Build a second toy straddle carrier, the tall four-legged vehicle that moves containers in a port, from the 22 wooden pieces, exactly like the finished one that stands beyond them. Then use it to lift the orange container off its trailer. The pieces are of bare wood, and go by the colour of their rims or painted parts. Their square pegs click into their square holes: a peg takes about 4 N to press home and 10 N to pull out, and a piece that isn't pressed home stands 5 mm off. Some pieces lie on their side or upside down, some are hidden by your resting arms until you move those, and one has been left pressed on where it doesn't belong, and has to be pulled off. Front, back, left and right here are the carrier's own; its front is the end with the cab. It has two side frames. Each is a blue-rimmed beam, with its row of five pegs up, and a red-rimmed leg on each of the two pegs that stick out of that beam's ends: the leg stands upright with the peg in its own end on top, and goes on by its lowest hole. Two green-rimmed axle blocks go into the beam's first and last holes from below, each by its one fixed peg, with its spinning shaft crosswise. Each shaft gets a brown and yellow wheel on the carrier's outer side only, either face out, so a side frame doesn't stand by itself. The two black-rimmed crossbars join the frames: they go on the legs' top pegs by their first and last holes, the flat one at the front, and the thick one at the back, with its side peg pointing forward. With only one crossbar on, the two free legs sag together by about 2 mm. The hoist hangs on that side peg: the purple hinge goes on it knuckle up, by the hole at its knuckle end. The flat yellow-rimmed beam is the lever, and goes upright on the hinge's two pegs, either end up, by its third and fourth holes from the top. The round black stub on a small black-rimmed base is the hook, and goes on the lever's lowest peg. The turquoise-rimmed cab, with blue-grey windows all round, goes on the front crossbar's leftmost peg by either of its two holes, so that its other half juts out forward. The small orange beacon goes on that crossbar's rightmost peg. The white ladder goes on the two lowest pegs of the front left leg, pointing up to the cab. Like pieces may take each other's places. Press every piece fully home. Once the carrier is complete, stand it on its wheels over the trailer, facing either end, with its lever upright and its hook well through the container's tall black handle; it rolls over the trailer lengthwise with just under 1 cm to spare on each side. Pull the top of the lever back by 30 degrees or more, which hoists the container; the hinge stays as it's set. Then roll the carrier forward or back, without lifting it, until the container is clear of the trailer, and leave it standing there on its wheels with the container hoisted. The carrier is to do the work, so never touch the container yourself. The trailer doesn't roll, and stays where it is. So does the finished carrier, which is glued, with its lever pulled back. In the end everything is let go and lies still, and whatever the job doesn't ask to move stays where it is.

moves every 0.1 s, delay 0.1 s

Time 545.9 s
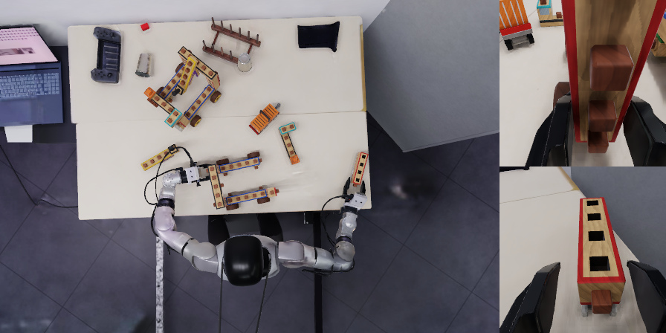C587 R604864256525524594597502474052e577820186 L465859265594528521522500402031e424825214

R503503494497500498500
R502502495
R501501497
hold
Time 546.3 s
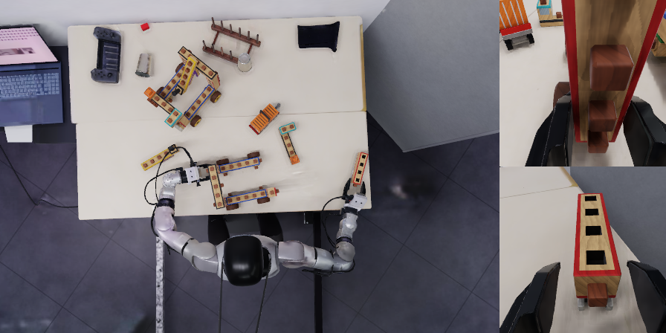C587 R604865254525526593597500474052e577820186 L465859265594528521522500402031e424825214

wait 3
R501500503
R502501507
R505504513
R506506517
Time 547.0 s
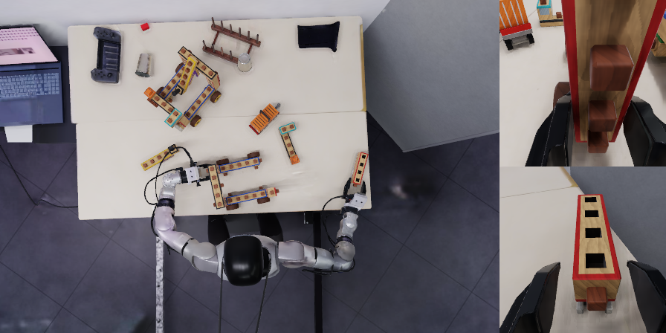C587 R605864257525525593597499474052e577821188 L465859265594528521522500402031e424825214

R506508516
R506508515
R505507511
R504506507
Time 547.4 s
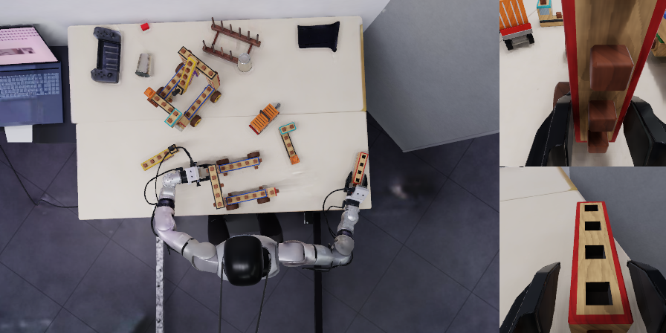C587 R607866263525525593597499474052e577824192 L465859265594528521522500402032e424825214

R502505503499501500460
R500503502500501500460
R499502501500500501462
R499501500500500501470
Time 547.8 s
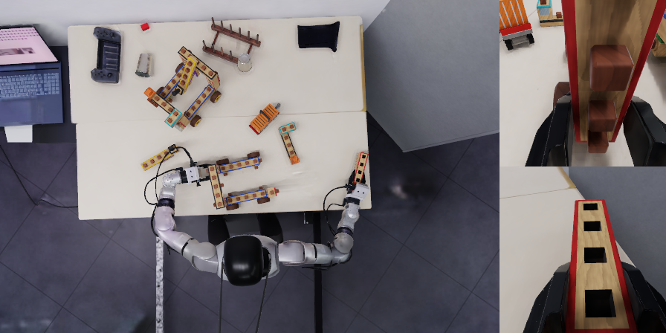C587 R607867264525526593597498474031e576825193 L465859265594528521522500402032e424825214

R499502500500500501470
R499502500500501501470
R499501500
R499501500
hold
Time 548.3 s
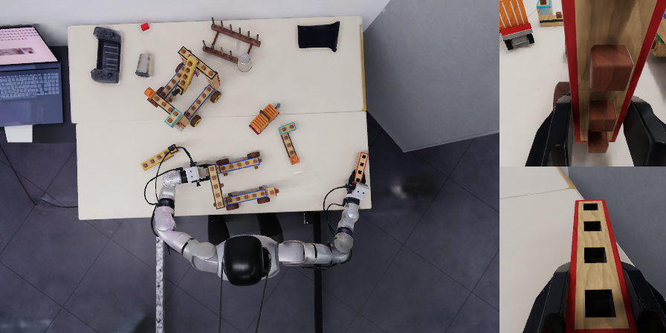C587 R607867264526526593596498474031e576825193 L465859265594528521522500402032e424825214

hold
hold
R500495500
R499488500
R495475501498497498490
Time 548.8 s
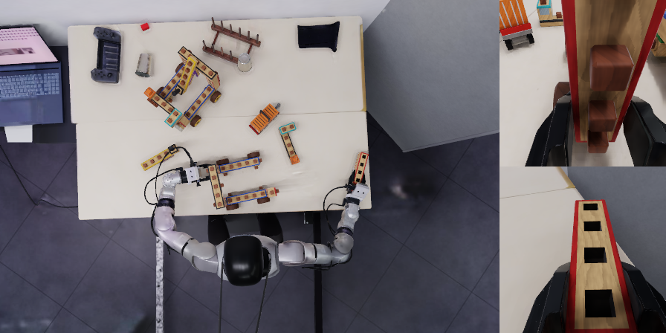C587 R607867263526528593597498474031e577821192 L465859265594528521522500402032e424825214

R491463504498495496490
R473451509493487491490
R457446513488481487490
R446447515485476484490
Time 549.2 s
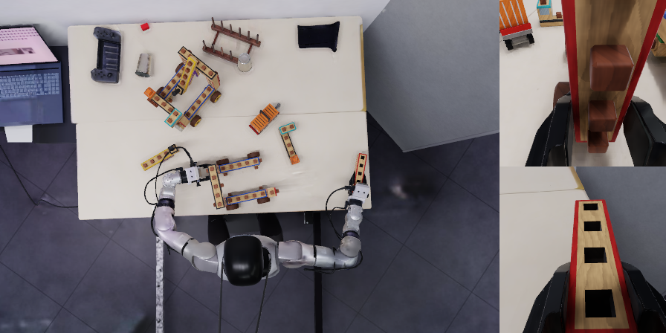C587 R602853262517540590598482489031e577803195 L465859265594528521522500402032e424825214

R443451516486477486490
R455456506486480484490
R470475489479485481490
R468501483470482477490
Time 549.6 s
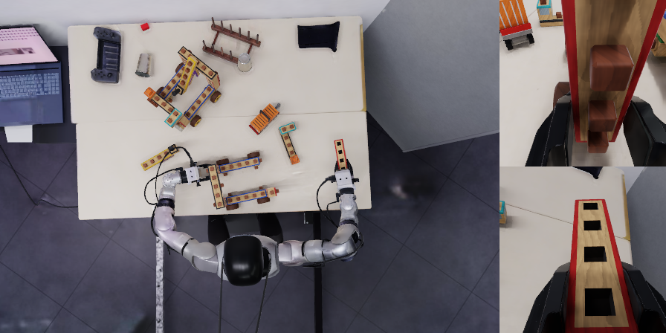C587 R574828273492548587588462529031e570781201 L465859265594528521522500402032e424825214

R471517480465482473490
R468516486466481473490
R456495501475476476490
R453486509481475477490
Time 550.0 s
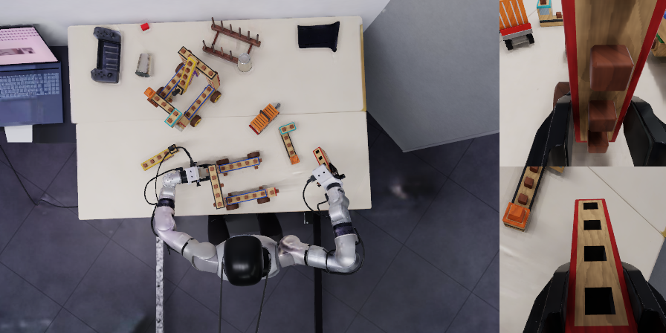C587 R561836268489580559566462565031e572785201 L465859265594528521522500402032e424825214

R459482511484476477490
R467481515488480475490
R473493511486482473490
R468518504479480474490
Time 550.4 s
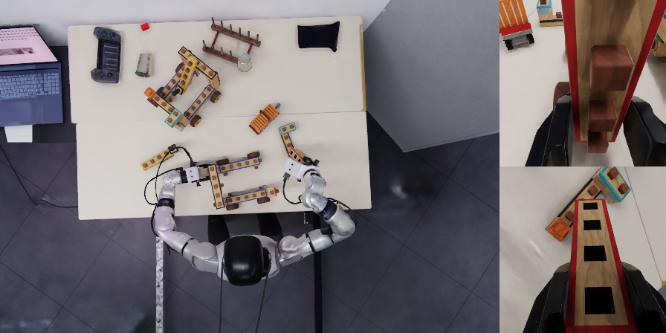C587 R542831271494592539528465589031e569796222 L465859265594528521522500402032e424825214

R466525505478479475490
R462531507479477476490
R461533510480476477490
R466526510485481482490e444498524
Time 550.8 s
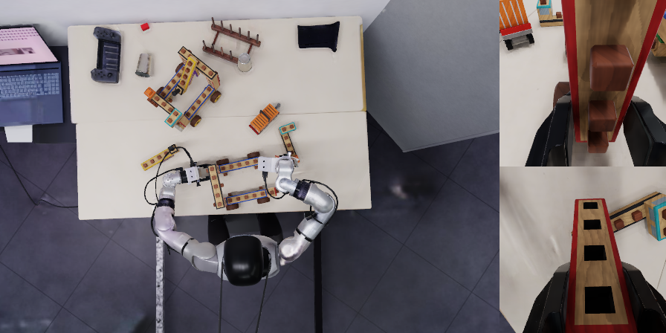C587 R526844272514598511492490599031e552795237 L465859265594528521522500402032e424825214

R472516510491486486490e451496514
R482505506496494493490
R487499503499498498490
R494493504
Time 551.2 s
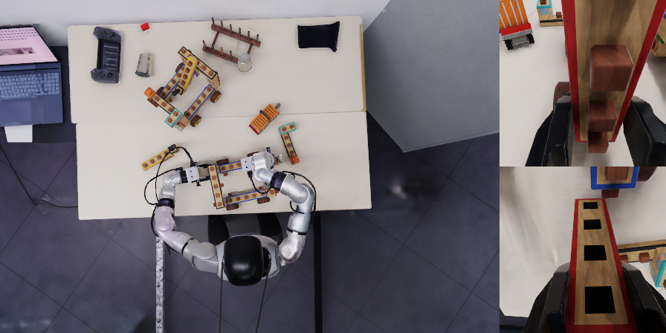C587 R518850273525597503480502598031e538796243 L465859265594528521522500402032e424825214

R495492504
R496492505503499500490
R496492505503498500490
R496492505503498500490
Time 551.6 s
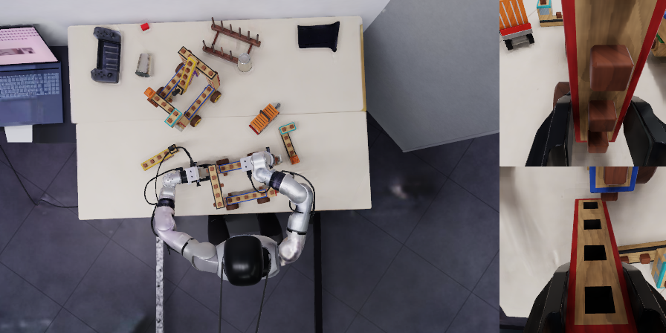C587 R517850273525597504480502598031e537795243 L465859265594528521522500402032e424825214

R497494504
R498496502
R499498501
hold
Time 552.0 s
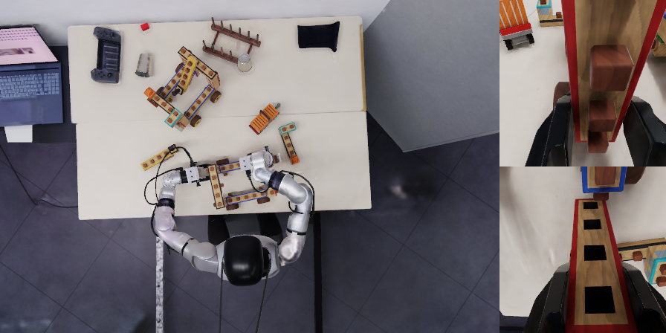C587 R517848274525597505479500598031e536795243 L465859265594528521522500402032e424825214

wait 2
R496498504
R492497507501499499490
R494497506
R499498504
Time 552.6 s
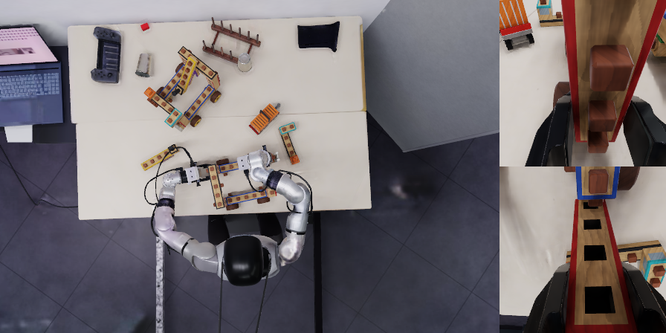C587 R514848275525597507477499597031e535795243 L465859265594528521522500402032e424825214

R502499501
hold
hold
hold
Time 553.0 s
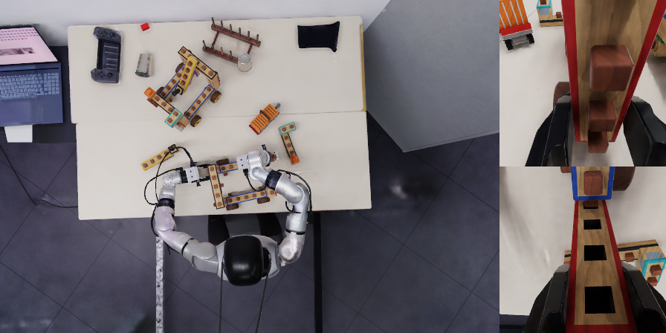C587 R515847275525596507478499598031e534793243 L465859265594528521522500402032e424825214

hold
R500499500
hold
R499500499
R498500499e494491498
R497500499e493489498
R497502497
R498505497
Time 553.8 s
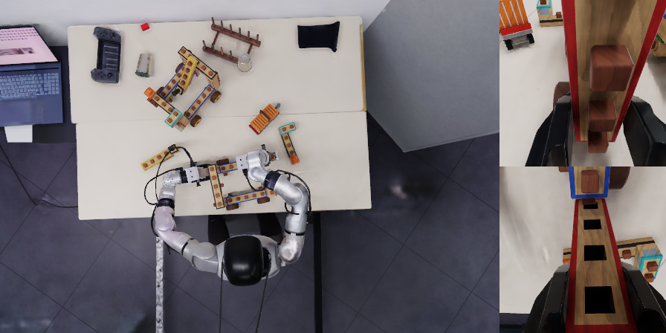C587 R514847275526596507478499597031e533792243 L465859265594528521522500402032e424825214

R497503499
R496501499
R496501499
R495501498e492494498
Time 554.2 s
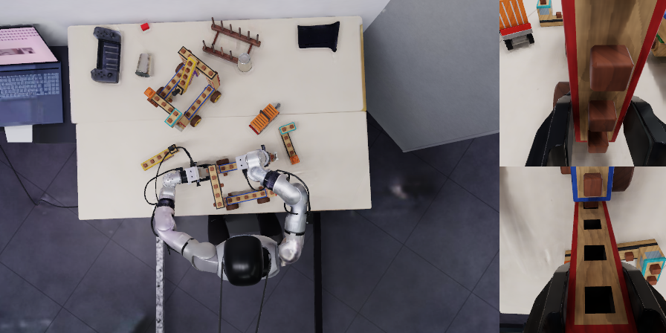C587 R514847275526596507478499598031e532791242 L465859265594528521522500402032e424825214

R495501498e493494498
R496501498
R499502499
hold
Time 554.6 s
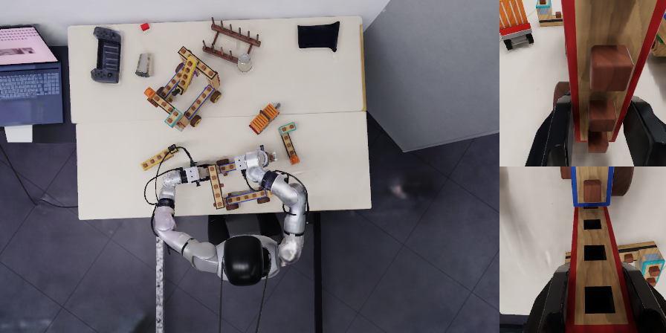C587 R513847275526596507478499597031e531790242 L465859265594528520521500402032e424825214

hold
hold
hold
R496500499 L502500500500500499490
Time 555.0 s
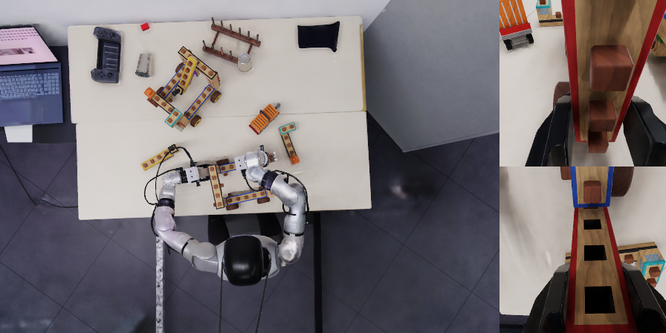C587 R513847275526596507478499598031e530790242 L465859265594528520521500402032e424825214

R492500497499499501490 L504499500500501498490
R491500497 L506498500
R489500496498498502490 L507498500
R490500496498497502490 L506498499
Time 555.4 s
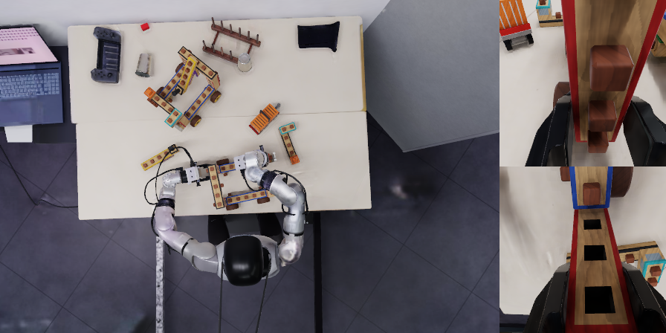C587 R512847274527596506479499598031e530790242 L466859265594528521521500402032e424825214

R491500497499497502490 L506498499
R493500497499498502490 L505498499
R493500497499498502490 L505498500
R496500498 L502499500
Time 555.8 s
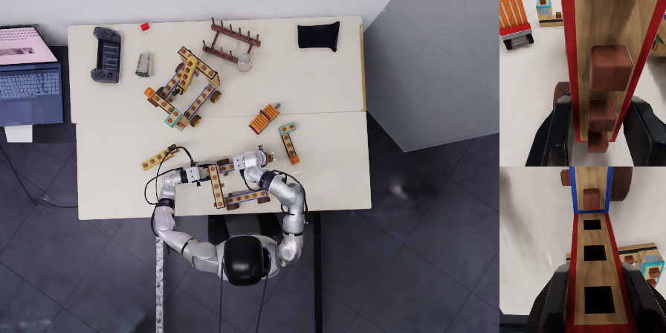C587 R512847274526596506479499598031e529790242 L466859265594528521522500402032e424825214

R499500499499499501490 L499500499500500499490
R503500500e500495498 L498500500
R507500502500500500490e502494498 L498500500
R507501501
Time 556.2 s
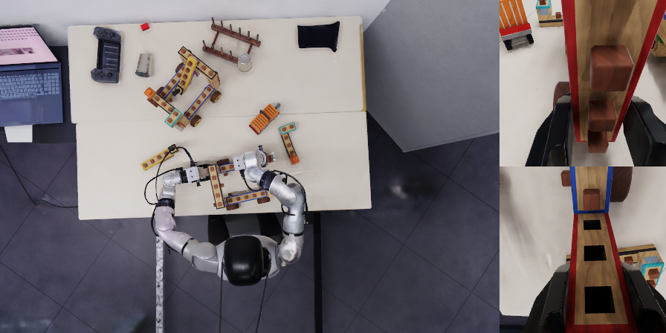C587 R511847274525597506477500597031e529790242 L466859265594528520521500402032e424825214

R506501501
R505500501
R505500501
R505500501
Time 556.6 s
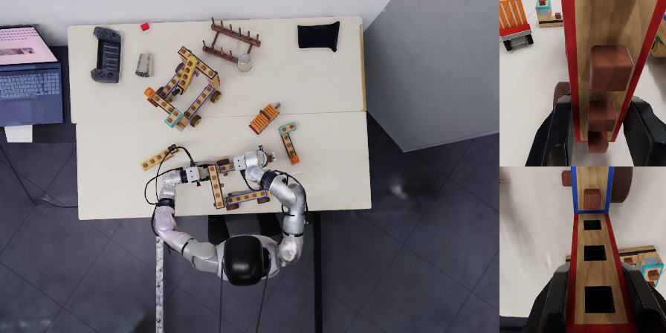C587 R512847274525597506477500597031e530789242 L466859265594527520521500402032e424825214

R505500501
R505500501
R505500502
R504500502
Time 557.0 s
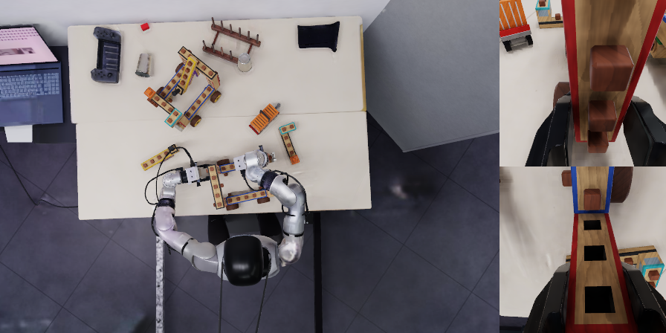C587 R512847274525597506478500597033e530789242 L466859265594526520521499402033e424826214

R504500502
R503500501
R503500502
R503500502
R502500501
R502500501
R502500501
R502500501
R502500501
R502500501
R502500501
R502500501
R502500501501501499521 L499500500500500501521
R502500501501501499521 L499500500500500501521
R499501500500500500517 L500500500500499501517
R492502497499496502500 L502501501
R493501498499497502500 L503501500
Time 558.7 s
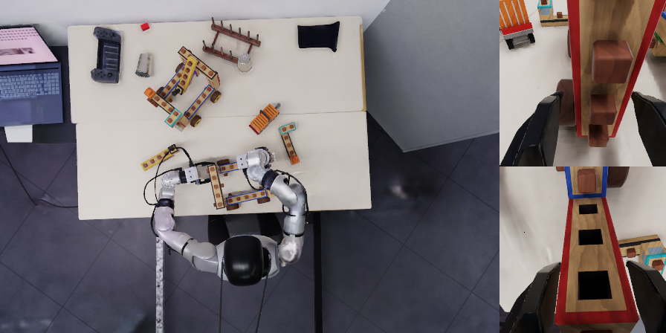C587 R514847275527596507480499598051e530789242 L465859265594528522523500403051e424825214

R494501497498498501500 L503501499
R497501498 L502501499
R497494498 L495499498
R496487498 L486497497
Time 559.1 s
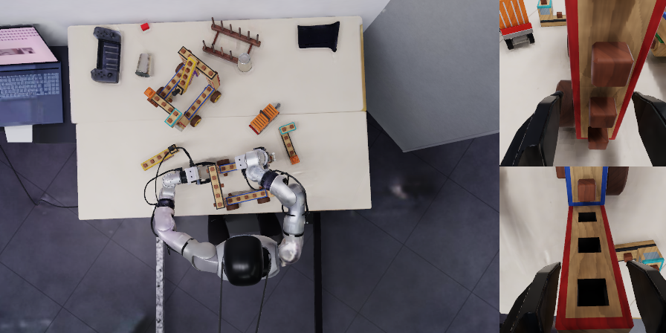C587 R513847275526596506478499598051e530788241 L465859264594528521522499402051e423825213

R494478498 L476493496501498500500
R493474498 L468490497502495500500
R494479498 L469491502504485498485
R496485499 L473493508505475497485
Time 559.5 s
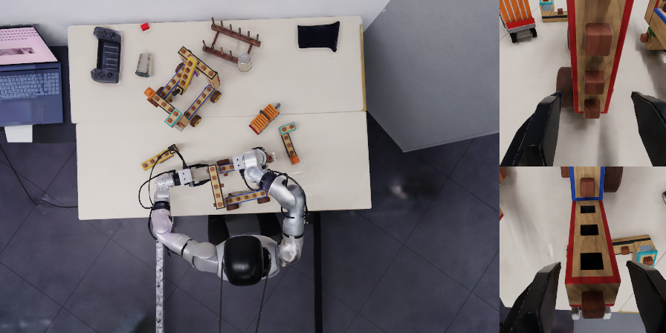C587 R511839274526596506478499598051e528784240 L454858263591528531532500405041e420823208

R498492500 L479493512507468496491
R500495500e496491495 L484492515508466496500
R500498500e496491495 L483492516508464496500
L482493515508464496500
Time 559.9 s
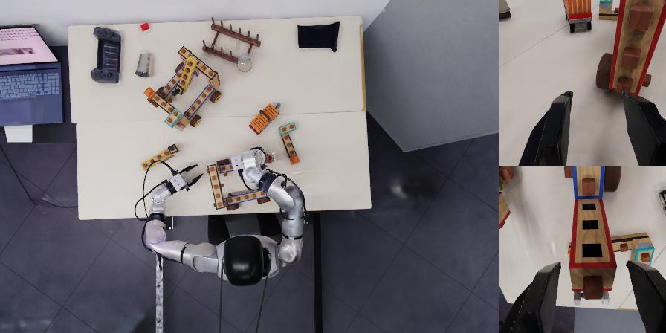C587 R510837274526596506478500598051e527783239 L446857268569522569569505428037e417821200

R502501501 L482495512508464496500
R502499502 L481496511507464497500
L480496510507464497500
L480497510506464498500
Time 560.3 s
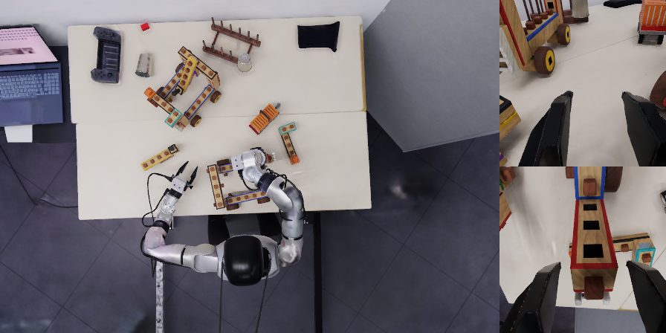C587 R510837274526596505478500598051e527782239 L440857272537515592592506462037e416821197

L479498509506463498500
Re497494497 L480500508506464498500
Re496494496 L479500508506464498500
L478497508507463498500
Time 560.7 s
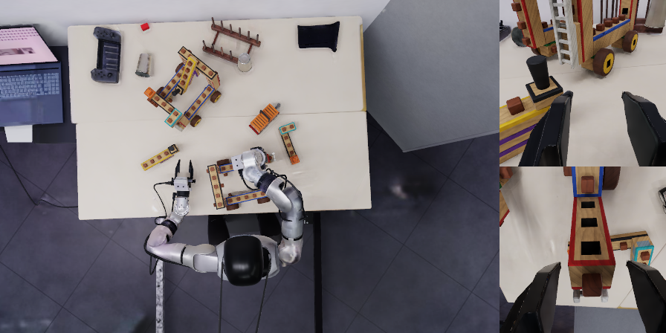C587 R510837274526596506478500598051e526781238 L431857275487507599599503513037e419827200

L480496507506467499500
L480496506505470499500
L483497504504477501500
L487497503503483501500e512514506
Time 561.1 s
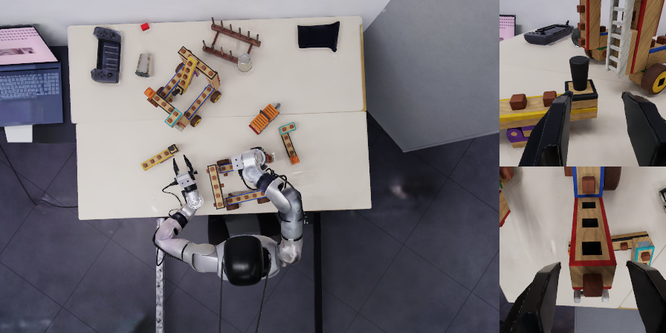C587 R511837274526596506478500598051e526781238 L427857277457503590590500543037e423833203

L492497501502491501500
L496496501502496501500
L499496500
L500498500
